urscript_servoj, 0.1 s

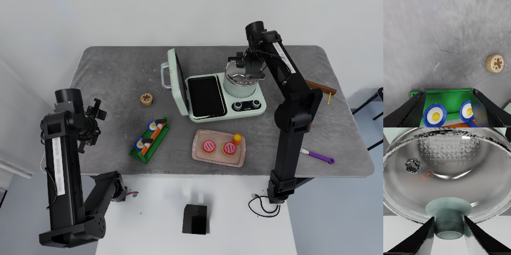R joints 12 116 118 -60 4 -170, 506 -206 195, 50 0 -87, -1 100 0, 29. L joints 13 47 64 -75 3 -59, 182 339 221, 49 10 -87, 84 -32 44, 46. Camera -177 5 860, 49 2 -87, 2 -100 -1
servoj([0.2062, 2.0312, 2.0664, -1.0420, 0.0625, -2.9588]) # right
rq_move(170) # right
servoj([0.2333, 0.8216, 1.1114, -1.3023, 0.0552, -1.0303]) # left
rq_move(123) # left

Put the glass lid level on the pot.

servoj([0.2072, 2.0248, 2.0013, -0.9872, 0.0621, -2.9565]) # right
rq_move(255) # right
rq_move(122) # left
